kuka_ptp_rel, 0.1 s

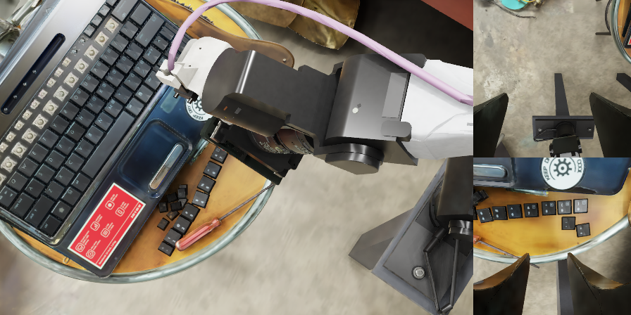R joints 21 68 37 -31 6 12, 235 -151 60, 48 7 -88, 13 -99 0, 40. L joints 12 86 110 -86 5 10, 279 279 305, 47 0 -88, 0 -100 0, 87. Camera 150 4 757, 13 -18 -98, -81 -58 0

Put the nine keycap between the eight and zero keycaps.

R: PTP_REL {A1 0.26, A2 0.20, A3 -0.03, A4 -0.45, A5 0.03, A6 0.49}
R: GRIP(39.8)
